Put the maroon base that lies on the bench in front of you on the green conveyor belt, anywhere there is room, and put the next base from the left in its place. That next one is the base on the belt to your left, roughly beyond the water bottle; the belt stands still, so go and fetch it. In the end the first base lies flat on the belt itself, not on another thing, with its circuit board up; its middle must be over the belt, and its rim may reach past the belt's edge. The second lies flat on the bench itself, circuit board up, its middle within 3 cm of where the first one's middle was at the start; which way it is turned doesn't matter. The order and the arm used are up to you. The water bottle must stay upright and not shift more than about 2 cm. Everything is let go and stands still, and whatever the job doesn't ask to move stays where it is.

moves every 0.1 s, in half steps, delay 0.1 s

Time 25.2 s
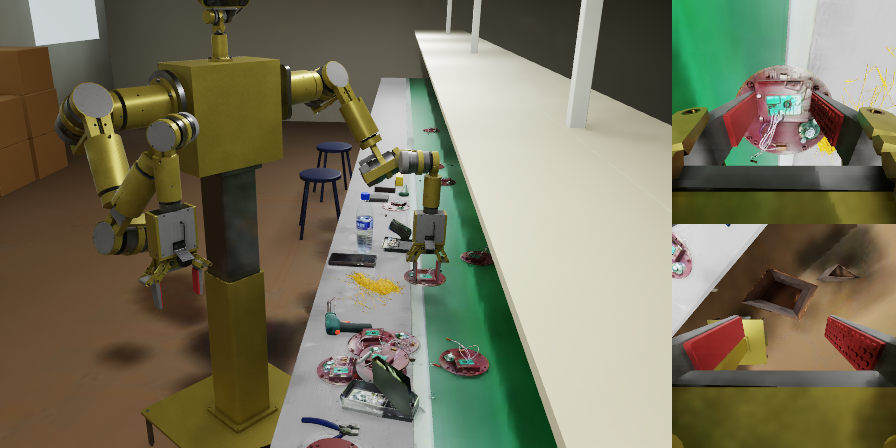C520 R419650531500600499430499429084e379622555 L571695659499600500400499503056e550621729 E500528

L621498560501502499490e531472526
L616502557500504500490
L616504557
L579532540
L542560520501500499490
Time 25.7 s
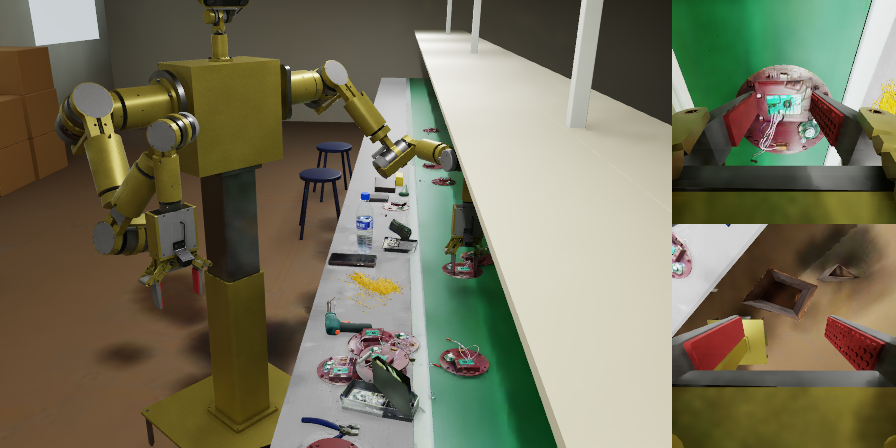C520 R419650531500600499430499429084e379622555 L601697673500600499400500506056e558614736 E500528

L513568510
L501564504
L499548501
L497532503
L499514501500500500522
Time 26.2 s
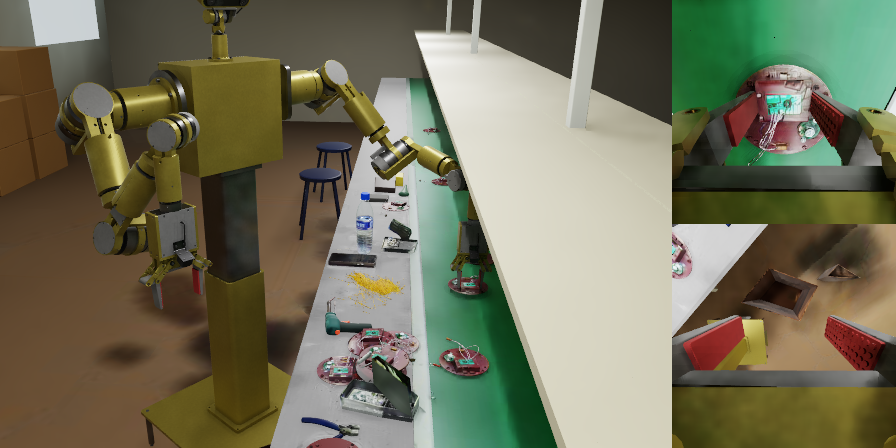C520 R419650531500600499430499429084e380622555 L605712675500600500400500506056e557615734 E500528

L499504501501500501522
L499500499500500500520
L500500497500500500507
hold
hold
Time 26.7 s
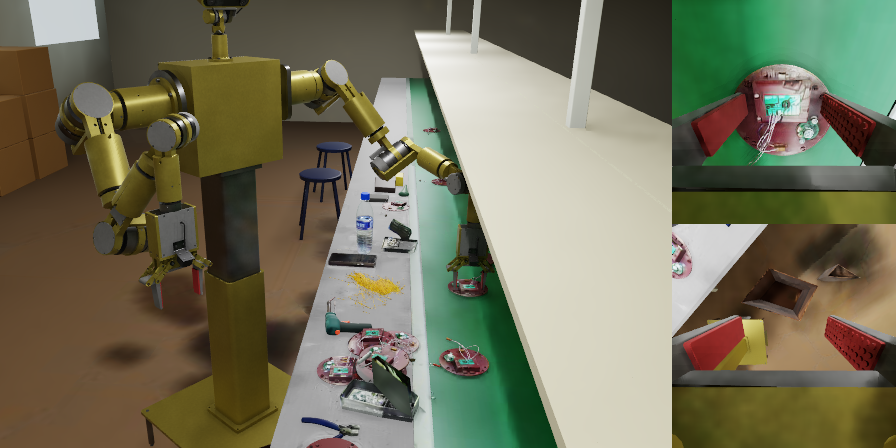C520 R419650531500600499430499429084e380622555 L604713676499600500400499506076e557615733 E500528

hold
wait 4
L500480500
L500460500
L504436513499504499507
L508418526497508500507
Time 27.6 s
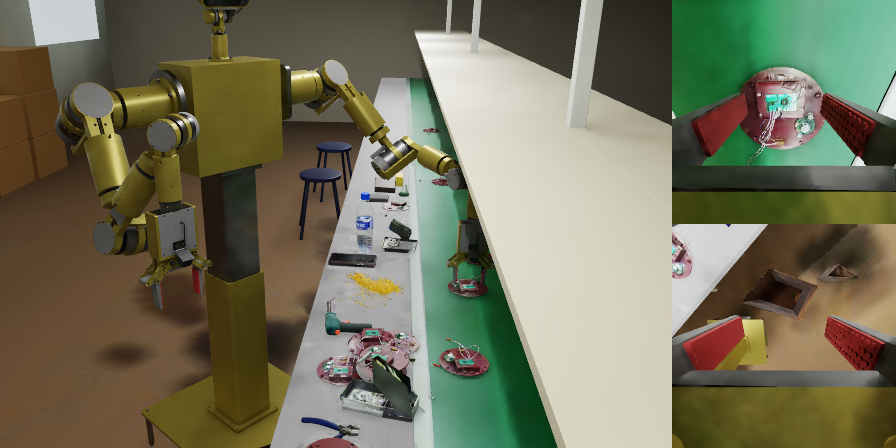C520 R419650531500600499430499429084e379622555 L604707675500600500400500508076e558614735 E500528

L524446567500518500506
L535478603500528500500
L536496619500530500500
L538500620501530499500
L536500622501532499500e498492583
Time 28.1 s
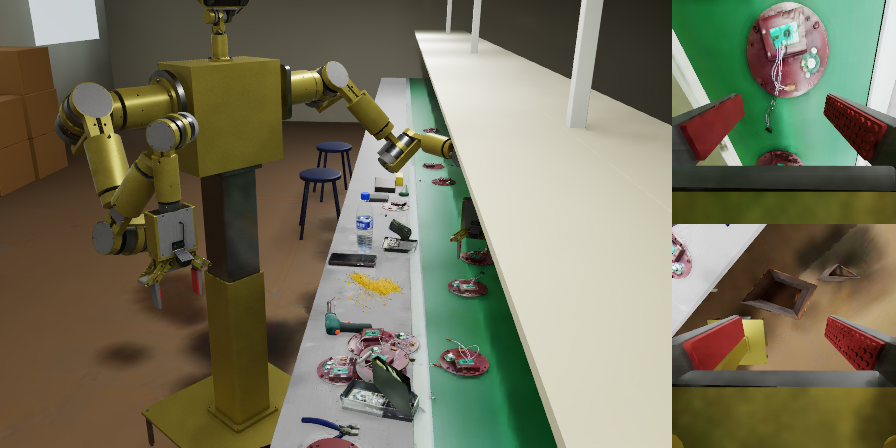C520 R418650531500600499429499429084e379622555 L611698696499600499405500530081e562611754 E500528

L536500622500532500500e495490581
L535502620500530500500
L535500620501530499500
L529510603501524499500
L526522586501520501500
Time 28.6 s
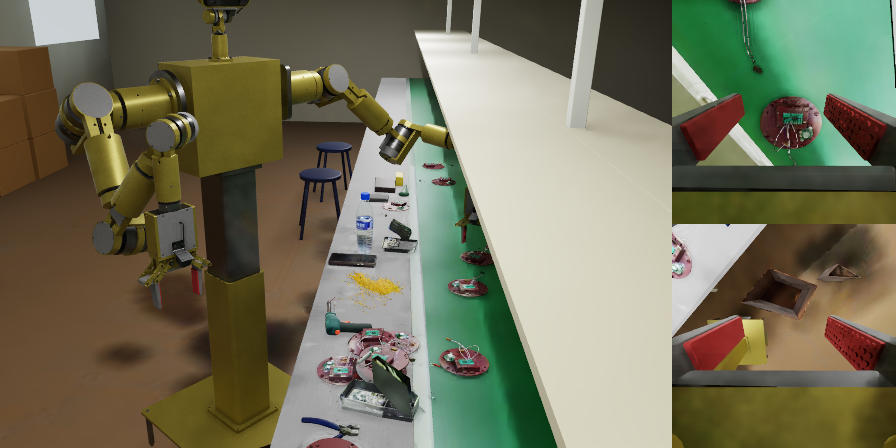C520 R418650531500600499429499429084e379622555 L620698727500600499419501558081e561607774 E500528

L514530551501512501500
L504530518
L499518504
L499504501
hold
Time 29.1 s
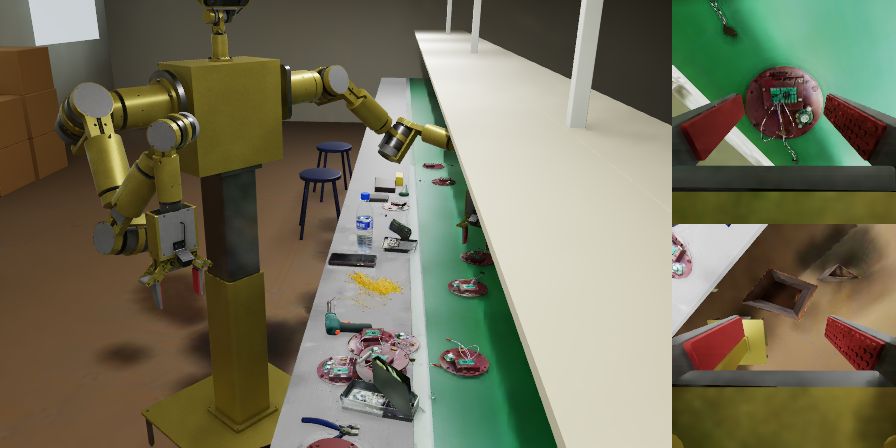C520 R419650531500600499430499429084e380622555 L623704737500600500423500563081e560607778 E500528

hold
L500514500500500500496
L500526497
L500530497
L499530499
L499526499
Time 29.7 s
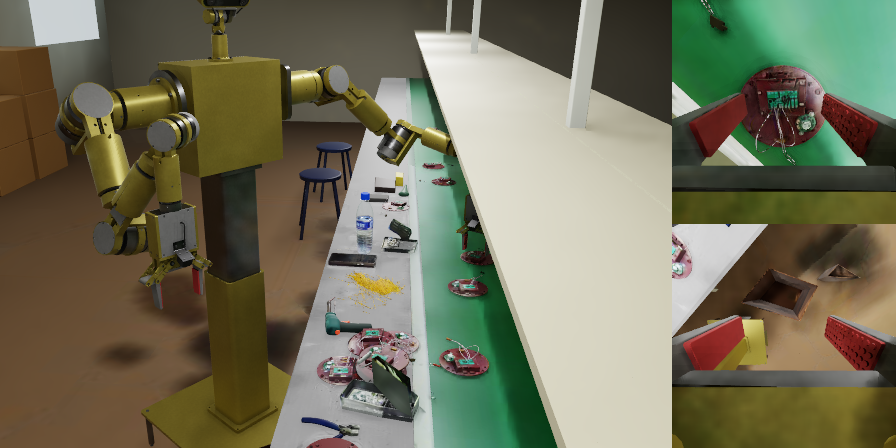C520 R419650531500600499430499429084e380622555 L623709737499600500423500563077e560608776 E500528

L499522499
L499510499500498500460
L500502500500498500460
L501500501500500500467
L500500500500500500480
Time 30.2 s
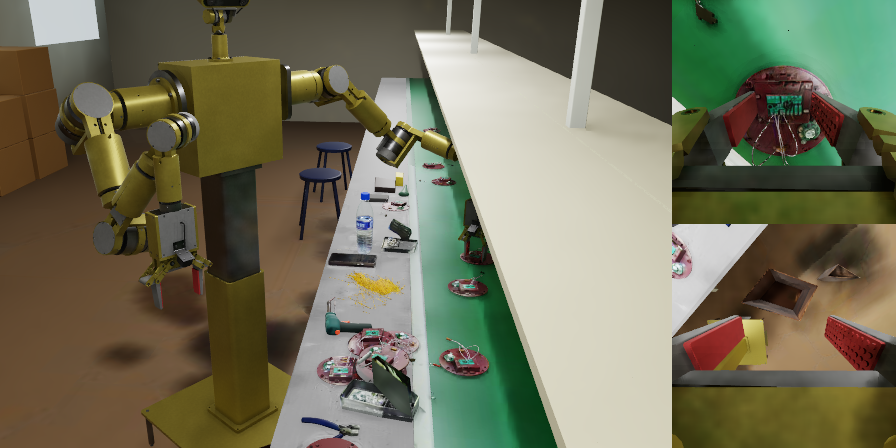C520 R419650531500600499430499429084e380622555 L623713737500600500422500563056e559610775 E500528

L499498501500500500480
L500498500500500500480
L500480500
L500462500
L501438501
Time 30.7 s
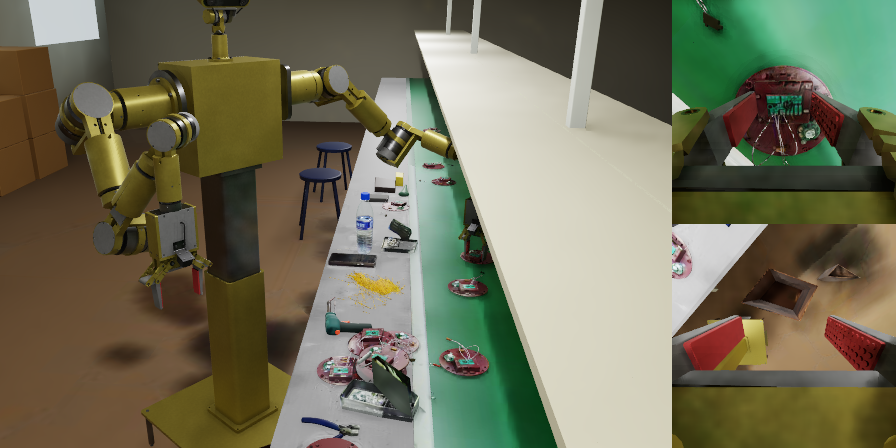C520 R419650531500600499430499429084e380622555 L623711736500600499423500563056e560609776 E500528

L500422500
L503438500
L503458500
L500480500
L501492501e499504496
